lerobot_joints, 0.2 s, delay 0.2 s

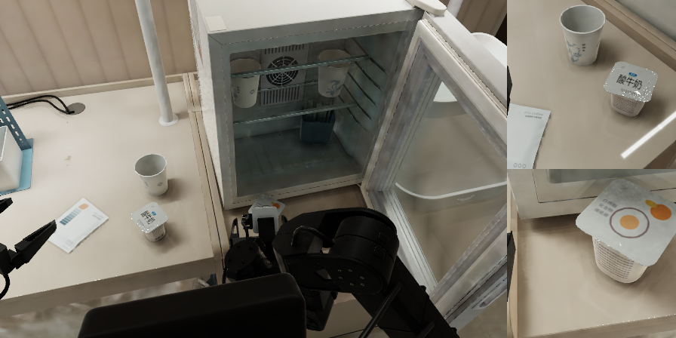R joints 51 135 -28 -74 -53 24, 358 -117 109, 96 -12 -27, -12 -99 0, 87. L joints 7 99 -18 -64 -44 9, 344 256 260, 78 -59 -20, -60 -80 0, 91. Camera -50 -19 731, 66 -14 -74, -20 -98 0
{"right_j1.pos": 51.0, "right_j2.pos": 134.9, "right_j3.pos": -28.3, "right_j4.pos": -73.8, "right_j5.pos": -53.3, "right_j6.pos": 24.3, "right_grip.pos": 95, "left_j1.pos": 7.1, "left_j2.pos": 99.3, "left_j3.pos": -17.7, "left_j4.pos": -64.1, "left_j5.pos": -43.8, "left_j6.pos": 8.6, "left_grip.pos": 99}

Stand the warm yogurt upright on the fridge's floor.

{"right_j1.pos": 50.1, "right_j2.pos": 135.7, "right_j3.pos": -26.9, "right_j4.pos": -74.2, "right_j5.pos": -55.4, "right_j6.pos": 27.0, "right_grip.pos": 95, "left_j1.pos": 7.1, "left_j2.pos": 99.3, "left_j3.pos": -17.7, "left_j4.pos": -64.1, "left_j5.pos": -43.8, "left_j6.pos": 8.6, "left_grip.pos": 100}
